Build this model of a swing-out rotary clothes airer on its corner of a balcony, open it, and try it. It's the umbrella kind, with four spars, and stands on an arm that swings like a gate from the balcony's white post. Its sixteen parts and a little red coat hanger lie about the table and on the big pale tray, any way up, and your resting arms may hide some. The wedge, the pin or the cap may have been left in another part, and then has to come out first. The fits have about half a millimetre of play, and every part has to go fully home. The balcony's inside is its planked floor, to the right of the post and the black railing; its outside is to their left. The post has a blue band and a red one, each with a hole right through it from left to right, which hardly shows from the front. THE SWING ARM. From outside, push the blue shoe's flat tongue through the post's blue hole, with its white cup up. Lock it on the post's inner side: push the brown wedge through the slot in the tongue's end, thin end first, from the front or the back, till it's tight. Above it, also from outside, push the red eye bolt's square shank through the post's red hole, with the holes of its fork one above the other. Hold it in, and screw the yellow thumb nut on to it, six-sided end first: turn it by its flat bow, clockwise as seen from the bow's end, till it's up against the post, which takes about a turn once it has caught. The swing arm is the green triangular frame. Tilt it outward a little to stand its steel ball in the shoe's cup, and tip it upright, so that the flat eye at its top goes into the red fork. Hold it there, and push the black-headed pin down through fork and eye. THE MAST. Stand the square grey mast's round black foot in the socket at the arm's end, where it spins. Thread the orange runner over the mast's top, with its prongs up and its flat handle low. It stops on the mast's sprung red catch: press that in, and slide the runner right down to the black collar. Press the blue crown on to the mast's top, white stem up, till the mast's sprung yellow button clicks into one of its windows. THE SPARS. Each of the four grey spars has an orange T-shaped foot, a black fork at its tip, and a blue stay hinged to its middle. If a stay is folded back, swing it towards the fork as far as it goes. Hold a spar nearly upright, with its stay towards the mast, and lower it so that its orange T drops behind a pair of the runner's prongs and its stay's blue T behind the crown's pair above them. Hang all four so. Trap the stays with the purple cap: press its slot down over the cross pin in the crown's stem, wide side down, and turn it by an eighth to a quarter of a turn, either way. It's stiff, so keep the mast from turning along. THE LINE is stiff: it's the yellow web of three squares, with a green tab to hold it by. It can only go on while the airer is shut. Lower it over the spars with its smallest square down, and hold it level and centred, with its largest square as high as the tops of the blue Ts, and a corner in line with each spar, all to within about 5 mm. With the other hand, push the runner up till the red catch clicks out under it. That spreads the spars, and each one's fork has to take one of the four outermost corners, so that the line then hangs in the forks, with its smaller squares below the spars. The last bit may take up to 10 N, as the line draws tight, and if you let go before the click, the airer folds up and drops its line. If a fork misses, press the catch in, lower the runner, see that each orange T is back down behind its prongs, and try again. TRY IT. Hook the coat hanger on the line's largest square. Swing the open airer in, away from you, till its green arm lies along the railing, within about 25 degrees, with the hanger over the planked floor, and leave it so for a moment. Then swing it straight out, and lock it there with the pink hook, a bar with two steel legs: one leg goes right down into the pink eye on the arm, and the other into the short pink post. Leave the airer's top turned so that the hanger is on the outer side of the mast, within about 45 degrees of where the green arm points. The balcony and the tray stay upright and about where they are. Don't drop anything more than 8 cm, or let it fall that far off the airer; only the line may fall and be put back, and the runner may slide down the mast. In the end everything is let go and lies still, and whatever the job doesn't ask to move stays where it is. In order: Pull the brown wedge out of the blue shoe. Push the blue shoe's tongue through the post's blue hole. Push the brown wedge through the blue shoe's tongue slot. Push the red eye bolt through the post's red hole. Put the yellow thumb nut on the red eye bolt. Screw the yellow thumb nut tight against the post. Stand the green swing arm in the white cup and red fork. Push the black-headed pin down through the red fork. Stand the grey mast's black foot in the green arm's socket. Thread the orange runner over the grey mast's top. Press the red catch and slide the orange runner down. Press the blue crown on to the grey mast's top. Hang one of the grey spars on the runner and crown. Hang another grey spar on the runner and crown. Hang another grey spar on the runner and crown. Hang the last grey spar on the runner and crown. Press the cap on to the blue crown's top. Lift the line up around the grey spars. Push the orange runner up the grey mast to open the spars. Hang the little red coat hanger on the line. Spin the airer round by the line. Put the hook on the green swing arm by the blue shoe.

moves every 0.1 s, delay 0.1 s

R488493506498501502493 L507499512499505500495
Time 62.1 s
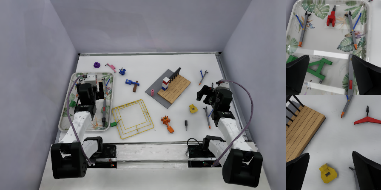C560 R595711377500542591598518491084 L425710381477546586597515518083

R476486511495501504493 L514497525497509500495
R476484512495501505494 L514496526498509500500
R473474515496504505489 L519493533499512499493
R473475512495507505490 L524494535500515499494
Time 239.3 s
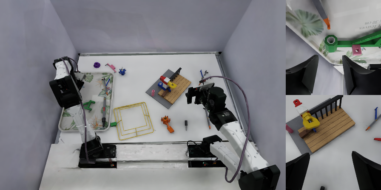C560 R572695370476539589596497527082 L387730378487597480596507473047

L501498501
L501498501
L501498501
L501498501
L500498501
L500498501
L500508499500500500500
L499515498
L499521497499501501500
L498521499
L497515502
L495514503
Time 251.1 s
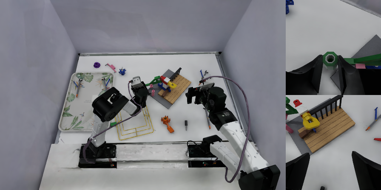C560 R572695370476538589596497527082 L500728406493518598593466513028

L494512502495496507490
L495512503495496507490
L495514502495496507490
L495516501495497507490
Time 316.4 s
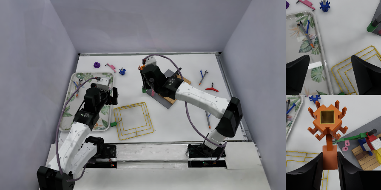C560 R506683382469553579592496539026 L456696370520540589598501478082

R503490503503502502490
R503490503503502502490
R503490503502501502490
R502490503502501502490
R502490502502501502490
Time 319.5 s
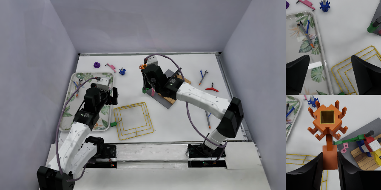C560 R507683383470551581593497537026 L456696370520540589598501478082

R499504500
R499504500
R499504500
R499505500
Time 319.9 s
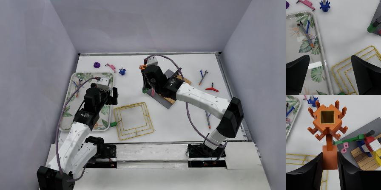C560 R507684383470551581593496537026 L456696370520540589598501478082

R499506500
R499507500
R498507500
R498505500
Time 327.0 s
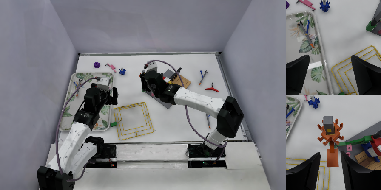C560 R506692385467546582593500537041 L456696370520540589598501478082

R507479481 L521504511506513496500
R512476475 L525508513507516495494
R515481471499499500500 L527504514509518494494
R515492474497500498500 L524502513509516494495
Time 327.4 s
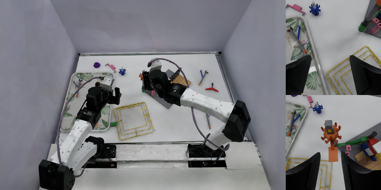C560 R508682381464541584593503538041 L462699373531538587594498467074

R524506487497497499509 L524499513510517494492
R532520502497495499509 L526496513512518493493
R535532510496493499506 L525498513512518493495
R535532514498491501509 L526501513511518493493
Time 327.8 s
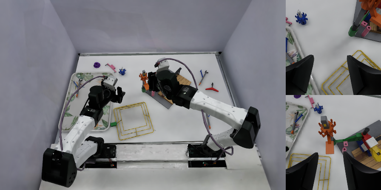C560 R517679378463540584592506538049 L469701378545531583589495454065

R528525510501487503509 L527498512512519493493
R523521506503485504506 L526495512513518493495
R523517502506483505509 L525495511513518493493
R526515501509483505509 L525495510513518493493
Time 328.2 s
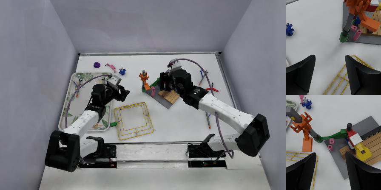C560 R531686383460540582591508541058 L477703382560524577580493440058

R524516498509483504507 L523495509513518493495
R524516494511482503509 L524493509513518493493
R522516490513481502509 L524489510514518492493
R521518487513481501507 L524485511515518492495
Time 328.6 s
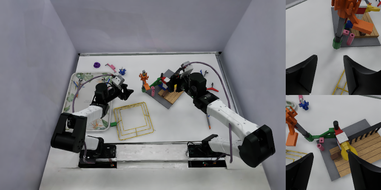C560 R543690384452532581587509548071 L484707386572516568569493428049

R520518484514482499510 L524482512515518491493
R514514482515482499509 L522482510514517492493
R510514481514483498506 L519484507512515493495
R507513482512485498500 L516487504510513494500
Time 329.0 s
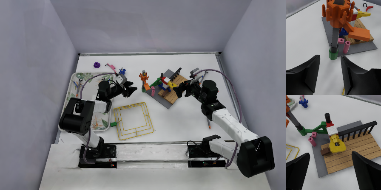C560 R554695381444523580583504556082 L491707390582506557558496418041

R501510486509487498500 L511489502508510495500
R496509489506489499500 L510493501506510495493
R493509492503491499500 L510495501505509496493
R493510493501493499500 L510497501505509496495
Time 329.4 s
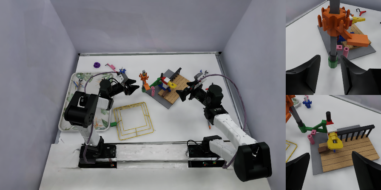C560 R557695379439516578578498562082 L495705392586499550550499414037

R495512494499495499500 L509498500504509497500
R496514494499496499500 L509498499504509497500
R497514495498496499500 L509499499503508497500
R497513496498497499500 L510499499503508497500
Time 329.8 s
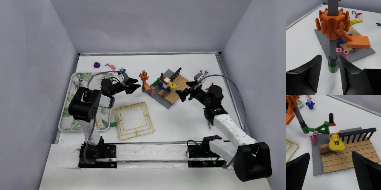C560 R556695378437515576576497564082 L497706394589495544545501410034

R498508498 L508500497501507498500
R499506499 L505499496501505498500
R499504499 L503498495500504499500
R500502500 L502499496
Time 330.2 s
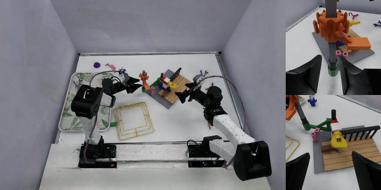C560 R555697377435516574575497566082 L499706394591493540541502409034

L501500497
L501500497
L501501498
hold
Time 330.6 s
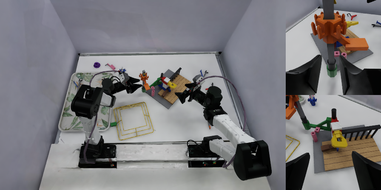C560 R555698377435516574575497566082 L500705394592492539539502408034

hold
hold
hold
hold
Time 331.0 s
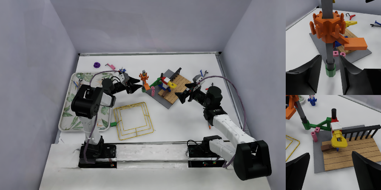C560 R555698377435516574575497566082 L500706393592492538538501408034

L504499503
L508498504501500499500
L510498505
L509499504
L507500504
L507499506
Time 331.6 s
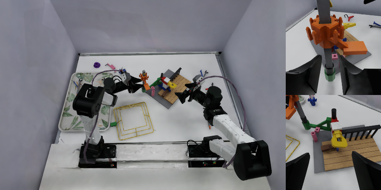C560 R555698377435516574575497566082 L503705394593492535536502407034

L508501506
L508502506
L505503506498497500500
L502503505498497501500
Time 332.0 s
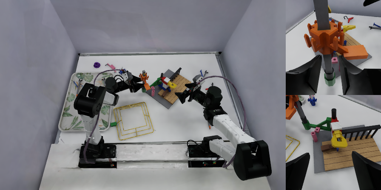C560 R555698377435516574575497566082 L505704394593491535535503406034

L500503505498497501500
L499504504498497501500
L499503504
L500503503
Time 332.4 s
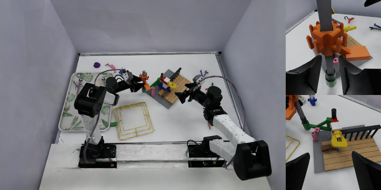C560 R555698377435516574575497566082 L506704395593491536536503407034

L500503503
L500502502
hold
hold
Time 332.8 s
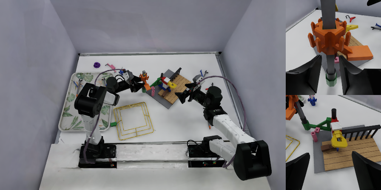C560 R555698377435516574575497566082 L506706396592492538538501407034

hold
L500498499
L500498499
L500498499
L500498499
L500498499
L500498499
L499497499
L498496499
L498496499
L498496499
L498496499
L498496499
L498496500
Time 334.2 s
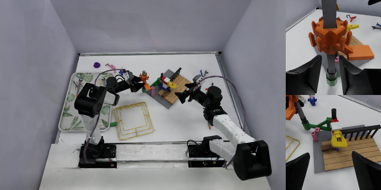C560 R555698377435516574575497566082 L506706396592492538538501408034

L498497500
hold
hold
hold
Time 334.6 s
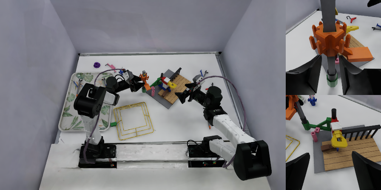C560 R555698377435516574575497566082 L506704396592491538538502408034

hold
L500501499500501500466
L500501499500501500466
L500501499500501500478
L500501500500501500487
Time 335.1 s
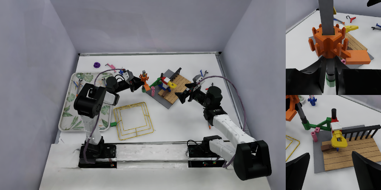C560 R555698377435516574575497566082 L506704396592492538538502407014

L500501500500501500487
L500501500500500500487
hold
hold
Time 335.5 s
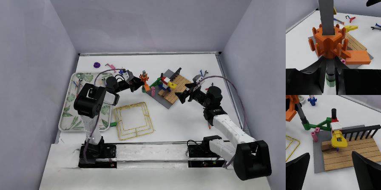C560 R555698377435516574575497566082 L506704395593492537537502407014

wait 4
L500500500
L500500499501501500490
L500500499501501500514
L500500499501501500511
L500500500501500500510
hold
hold
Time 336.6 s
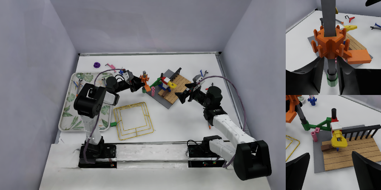C560 R555698377435516574575497566082 L506704395593492536537502407025

hold
L492501497501500500504
L486503495
L482505493
L487504493
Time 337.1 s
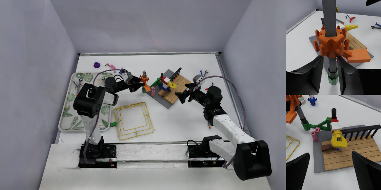C560 R555698377435516574575497566082 L503705395593491537537503407027

L490503492499501500506
L492502492499501500506
L491503491
L491502492
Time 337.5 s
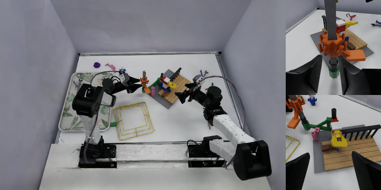C560 R555698377435516574575497566082 L500706394592491537538504407033

L492501492
L492500492
L492500493
L495499494
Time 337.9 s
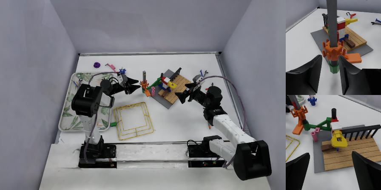C560 R555698377435516574575497566082 L497707393592491537538504408033

L498499495
L500499495
L500499495
L500500495
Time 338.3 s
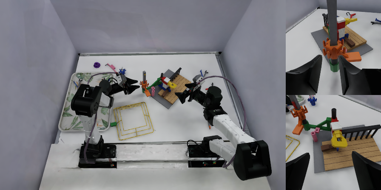C560 R555698377435516574575497566082 L496707393592491537538505407033

L500500495
L500499496
L500497498
L500496499
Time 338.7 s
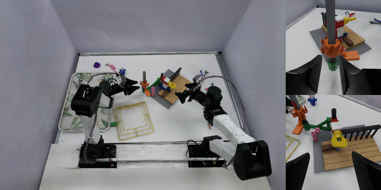C560 R555698377435516574575497566082 L496707392593492537537503407033

hold
hold
L500503500
L500503500
